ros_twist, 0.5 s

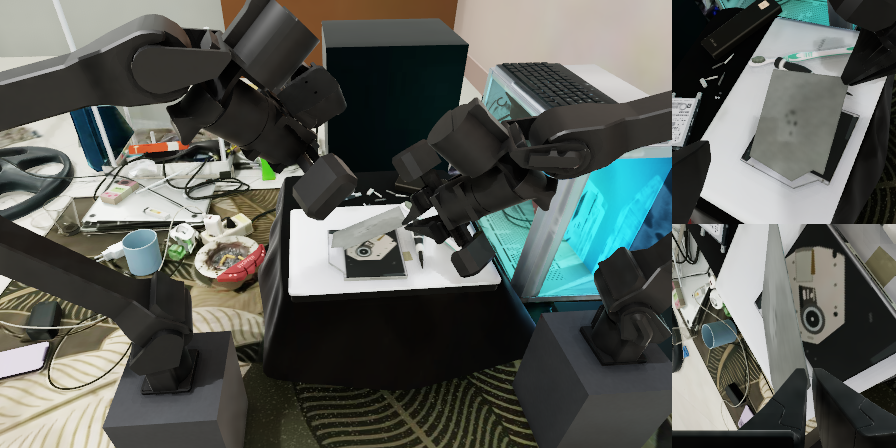R 137 -33 136, 53 48 -70, -51 -48 -71, 2. L 113 86 248, 48 -57 -67, -86 -44 -25, 86. Camera -363 105 518, 80 -5 -60, -7 -100 -1

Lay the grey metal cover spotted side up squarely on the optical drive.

right_twist: {linear: {x: -0.018, y: -0.016, z: -0.054}, angular: {x: -0.05, y: 0.05, z: 0.00}}
right_gripper: {position: 0.000}
left_twist: {linear: {x: 0.000, y: 0.000, z: 0.000}, angular: {x: 0.00, y: 0.00, z: 0.00}}
left_gripper: {position: 0.086}
